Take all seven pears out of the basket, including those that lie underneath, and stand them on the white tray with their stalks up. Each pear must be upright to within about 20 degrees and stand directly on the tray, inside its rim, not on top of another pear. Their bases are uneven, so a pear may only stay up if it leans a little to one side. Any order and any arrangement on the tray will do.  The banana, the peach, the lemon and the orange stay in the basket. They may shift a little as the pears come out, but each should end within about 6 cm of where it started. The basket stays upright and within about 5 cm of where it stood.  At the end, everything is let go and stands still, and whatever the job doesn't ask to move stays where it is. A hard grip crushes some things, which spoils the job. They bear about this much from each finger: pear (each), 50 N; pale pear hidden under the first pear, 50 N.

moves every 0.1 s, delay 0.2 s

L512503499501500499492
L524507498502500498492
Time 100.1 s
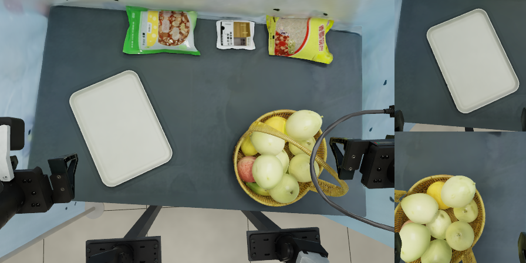C584 R576603256498589546600500505098 L440602247498589546600500504097

L536509497503500497495
L540505496506498496500
L530500497507496497500
L529501498507495496500
L531504499507494496500
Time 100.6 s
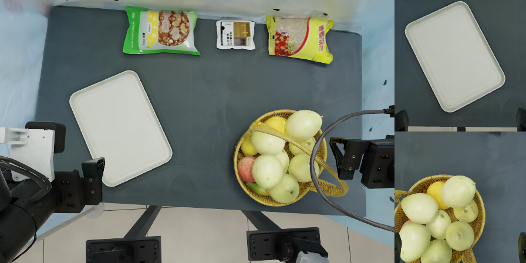C584 R576603256498589546600500505098 L454607246504588546600496499091

L537506499507495495500
L538506499507494495500
L537505500508493494500
L536505500508492494500
L522501502508492495500
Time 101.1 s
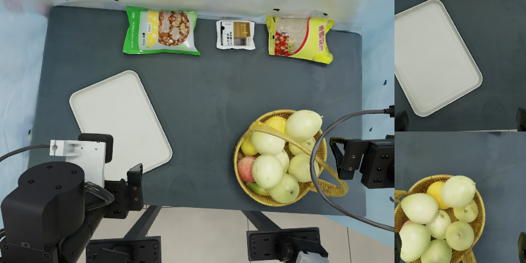C584 R576603256498589546600500505098 L470612243509587548600492496091

L522500502508492494500
L527501501509493494500
L536505498509495493500
L525501501508494494500
L523500503508492494500
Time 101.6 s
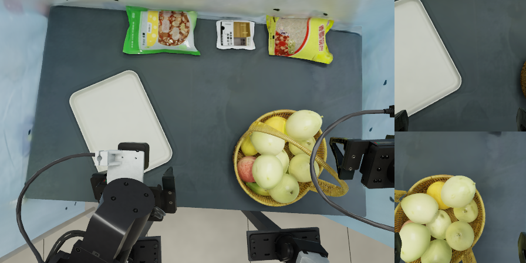C584 R576603256498589546600500505098 L484618241512585552599488495091

L528500503509493493500
L537506499508495493500
L526504501506494495500
L526504503507493495500
L529505503507493494500
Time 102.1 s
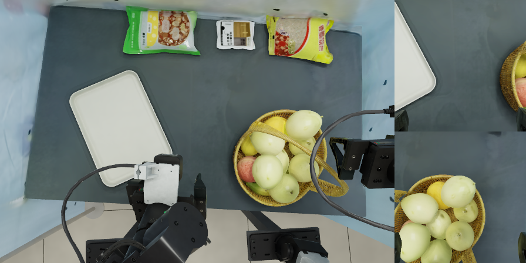C584 R576603256498589546600500505098 L497622238517581556598483495091

L537510499508495494500
L526506502506494495500
L527505502507494494500
L530505501508493493500
L537510497508495493500
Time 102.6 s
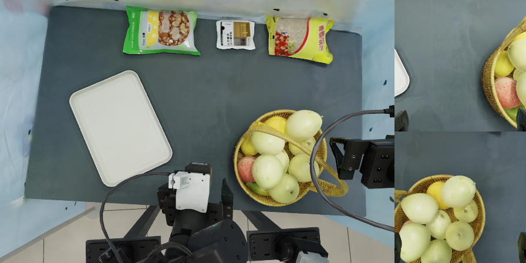C584 R576603256498589546600500505098 L510626236520577561598479495090

L527507500506495495500
L526506501507494494500
L530505500508494493500
L537510496508495493500
L539513496508495493500
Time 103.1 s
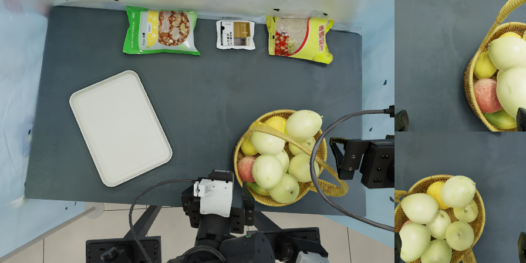C584 R576603256498589546600500505098 L523632233523573564596474494090

L538511496508495492500
L531506498508495492500
L528504499508495493500
L524503500507494494500
L522503500506495494500
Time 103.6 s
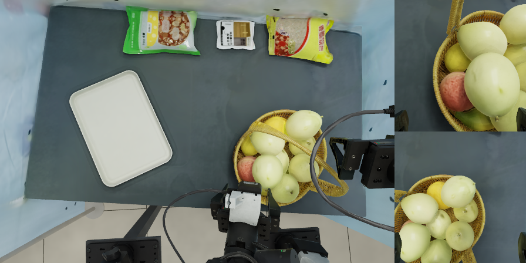C584 R576603256498589546600500505098 L536638230527568568595470493090

L515498502505495495500
L514494503505496494500
L514493504505496495500
L515495503505497495500
L514495502505497496500
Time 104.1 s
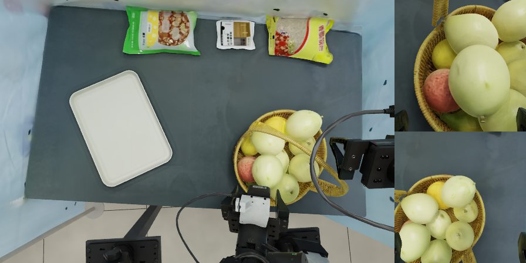C584 R576603256498589546600500505098 L541642229527566570594468494090

L513493504505497496500
L512494506504497496500
L512495507504497496500
L511493507504497496500
L509491507504497496500
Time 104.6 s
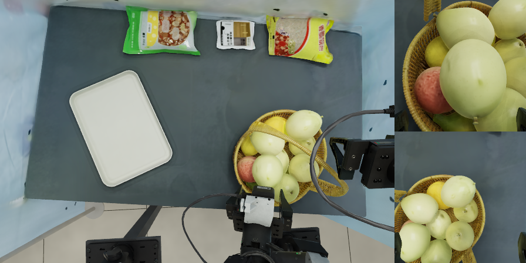C584 R576603256498589546600500505098 L544645229527565571594467493090

L507490506504497496500
L506489506504497497500
L505490506504497497500
L504490505503497498500
L504491505503498498500
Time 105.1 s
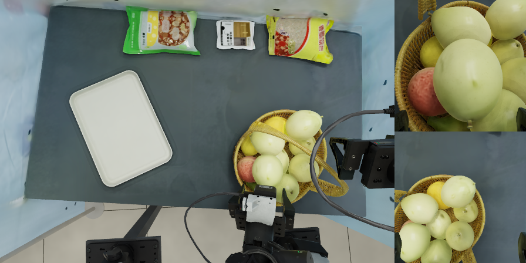C584 R576603256498589546600500505098 L545645229528564572594466493090

L503492504503498498500
L502495503
L501497502
L501498501
hold
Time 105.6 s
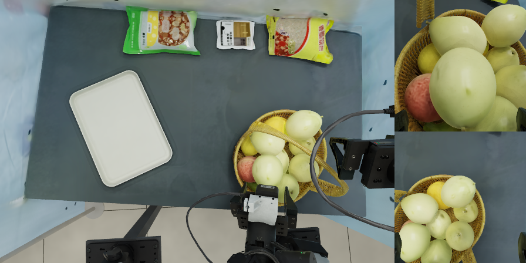C584 R576603256498589546600500505098 L546643231528561574593465494090

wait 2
L503505507
L505510513
L505511512
L505512514
L506511512499502501500
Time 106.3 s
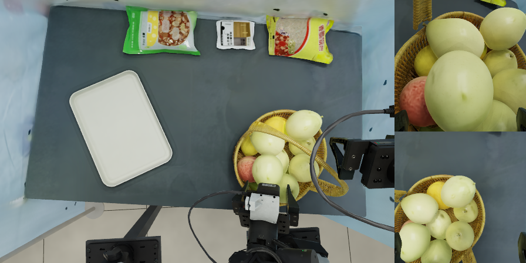C584 R576603256498589546600500505098 L547644233527560575593463496090

L506512512499503502500
L506512510498504502500
L506509508498504501500
L506507507498504501500
L507508506498504501500
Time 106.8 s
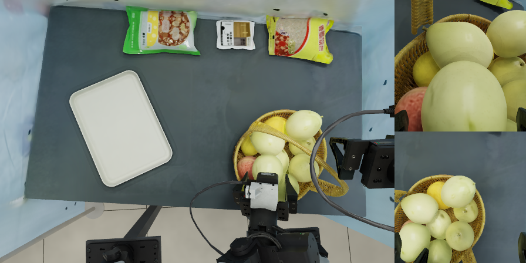C584 R576603256498589546600500505098 L548648238526560576593463497090

L507509506498504501500
L506508505498504501500
L505506503498504501500
L504504502498504501500
L503503501498504501500
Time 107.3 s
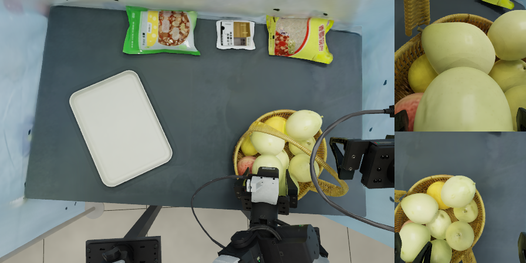C584 R576603256498589546600500505098 L549649240526560576593463497090

L503504500498504502500
L503504500498504502500
L502504500498504502500
L501504500498504502500
L501503500
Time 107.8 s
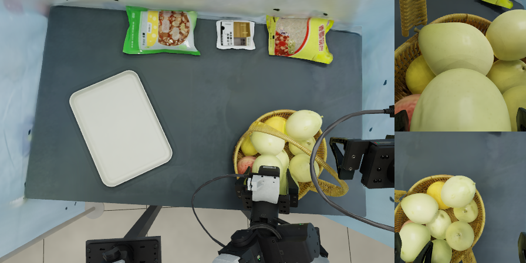C584 R576603256498589546600500505098 L550649240527560575593464496090

L501502499
hold
hold
L500500500500499500495
L499500500500499499495
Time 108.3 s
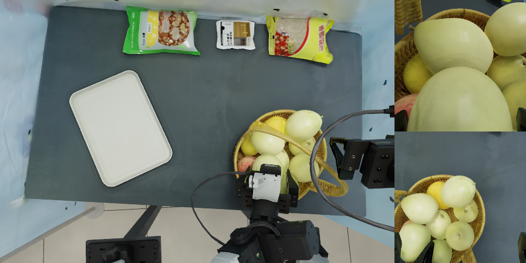C584 R576603256498589546600500505098 L550650240528562573593465493090

L499500500500499499489
L499500500500499499489
L499500500500499500489
L499499500501499499489
L500499500501499499489
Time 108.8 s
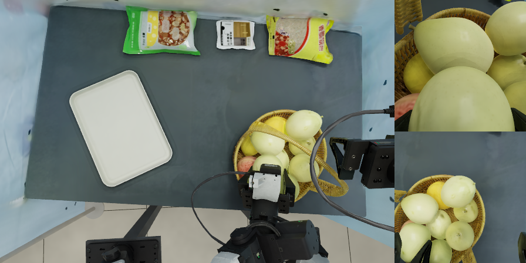C584 R576603256498589546600500505098 L550650240528562573594465494075

L500499500501499499495
L500499500501499499495
L500499500501499499495
L500499501501499499505
hold
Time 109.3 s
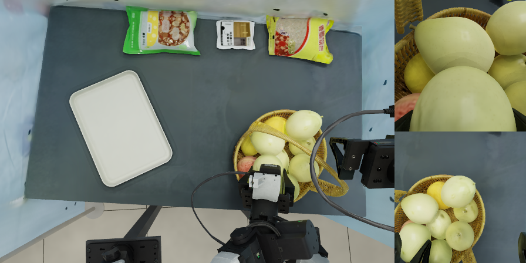C584 R576603256498589546600500505098 L550651240528562573593465494075

hold
L495493500499501501500
L490487500498502503500
L486483499497504504500
L482479498496505506500
L478476498495506507500
L477475497495507508500
L477473498494508508500
L477472498494510508500
L477469499494510507500
